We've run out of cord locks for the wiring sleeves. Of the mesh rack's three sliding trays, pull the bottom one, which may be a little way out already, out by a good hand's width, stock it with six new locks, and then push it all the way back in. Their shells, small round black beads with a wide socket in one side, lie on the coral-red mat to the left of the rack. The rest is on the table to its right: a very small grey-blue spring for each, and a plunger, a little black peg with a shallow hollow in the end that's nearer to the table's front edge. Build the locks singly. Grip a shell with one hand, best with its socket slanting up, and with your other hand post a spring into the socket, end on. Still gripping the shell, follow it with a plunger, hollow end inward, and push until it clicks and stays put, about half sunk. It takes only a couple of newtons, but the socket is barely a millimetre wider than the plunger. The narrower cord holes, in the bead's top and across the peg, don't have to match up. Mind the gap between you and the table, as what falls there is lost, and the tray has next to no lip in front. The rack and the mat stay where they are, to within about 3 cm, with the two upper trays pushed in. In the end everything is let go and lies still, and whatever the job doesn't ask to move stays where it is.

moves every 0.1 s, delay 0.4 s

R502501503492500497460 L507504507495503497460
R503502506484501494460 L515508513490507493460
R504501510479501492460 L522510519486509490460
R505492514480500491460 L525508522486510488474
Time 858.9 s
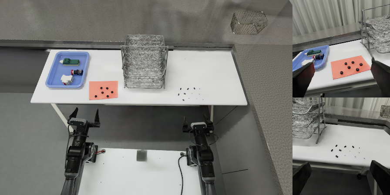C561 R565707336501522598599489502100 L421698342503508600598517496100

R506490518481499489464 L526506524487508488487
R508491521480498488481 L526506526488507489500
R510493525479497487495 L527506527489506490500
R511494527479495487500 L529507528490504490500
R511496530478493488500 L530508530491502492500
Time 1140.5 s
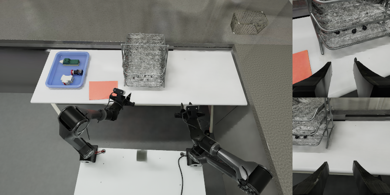C561 R553702353496534594600501504040 L466719377528545585595501469039

L499502494
L502504496
L503505497499502503500
L503506498499502503500
L504506498499502502500
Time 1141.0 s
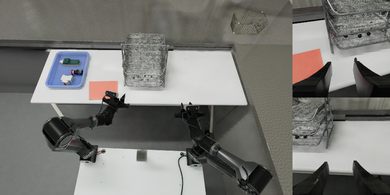C561 R553702353496534594600501504040 L461714372525542587596499473039

L504505499
L504505499
L503505499
L503505499
L502504500
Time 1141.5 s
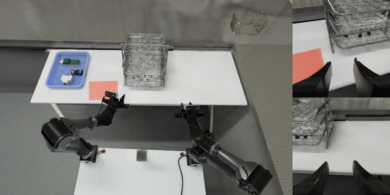C561 R553702353496534594600501504040 L461713372525542587596499473039

L501502500
hold
hold
hold
hold
hold
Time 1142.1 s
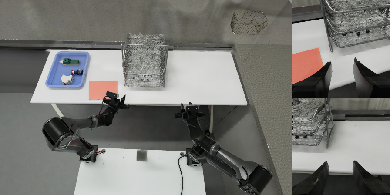C561 R553702353496534594600501504040 L462715371526543586596501471039

hold
hold
hold
hold
hold
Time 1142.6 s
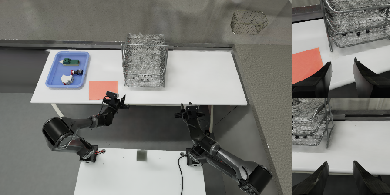C561 R553702353496534594600501504040 L462715371526543586596501471039

hold
hold
hold
hold
hold
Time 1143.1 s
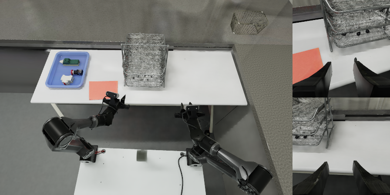C561 R553702353496534594600501504040 L462715371526543586596500471039

hold
hold
hold
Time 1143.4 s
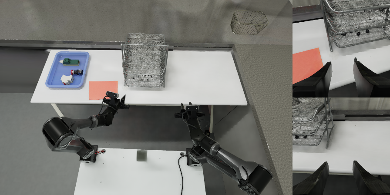C561 R553702353496534594600501504040 L462715371526543586596500471039

hold
hold
hold
hold
hold
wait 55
done
